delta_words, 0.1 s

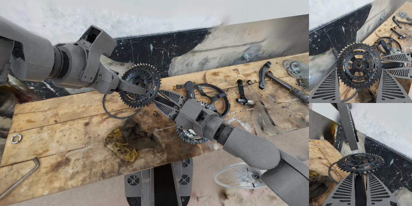R 22 450 262, -69 32 65, 54 -36 76, 33. L -79 390 283, 39 82 42, 80 -8 -60, 118. Camera 608, 2 89 46, 100 -2 0

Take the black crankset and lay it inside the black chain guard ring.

R left 2 away 2 tipaway 0 close 33 L left 1 up 2 away 4 tipaway 0 open 2
